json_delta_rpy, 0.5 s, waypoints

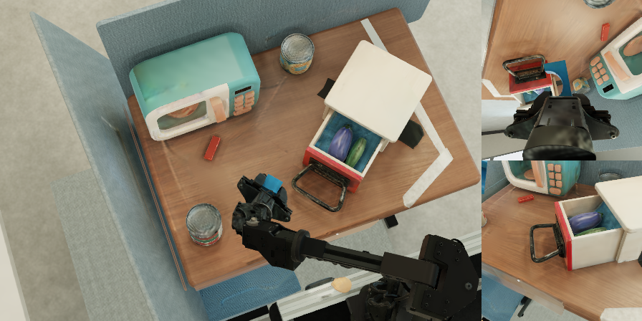R 238 154 181, 52 -38 -76, 76 61 22, 29. Camera -16 285 1266, 28 -9 -96, -30 -95 0

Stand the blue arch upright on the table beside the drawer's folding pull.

{"arm": {"position": {"x": -22.2, "y": -21.4, "z": -70.6}, "rotation": {"roll": -15.4, "pitch": -13.0, "yaw": 3.5}, "grip": 0.00}}
